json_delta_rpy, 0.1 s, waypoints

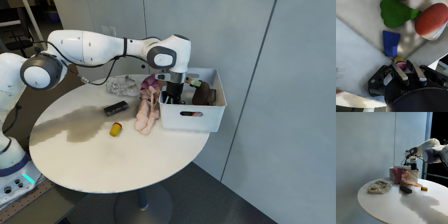R 594 -405 70, -17 1 -99, -21 -98 3, 47. Camera 65 -838 612, 60 51 -62, 65 -76 0

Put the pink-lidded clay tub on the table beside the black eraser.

{"arm": {"position": {"x": -3.1, "y": -2.1, "z": -10.2}, "rotation": {"roll": -0.3, "pitch": 3.0, "yaw": 2.0}, "grip": 0.54}}
